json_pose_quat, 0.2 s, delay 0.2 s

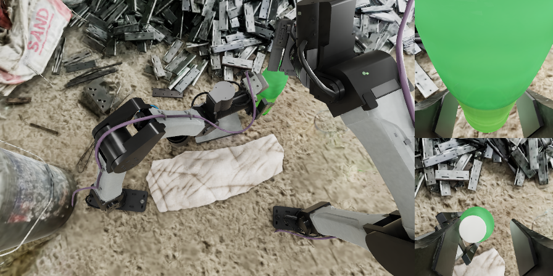R 383 -168 301, 83 -4 -55, -3 -100 2, 66. L 381 -152 113, 51 -86 -8, -86 -51 -1, 72. Camera 38 -16 718, 28 6 -96, 11 -99 -3
{"right": {"position": [0.383, -0.168, 0.301], "rotation": [0.017, 0.881, -0.006, 0.472], "gripper": 0.066}, "left": {"position": [0.381, -0.152, 0.113], "rotation": [0.334, 0.636, -0.366, 0.592], "gripper": 0.072}}

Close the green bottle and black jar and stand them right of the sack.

{"right": {"position": [0.389, -0.148, 0.308], "rotation": [-0.105, 0.851, 0.185, 0.480]}, "left": {"gripper": 0.058}}
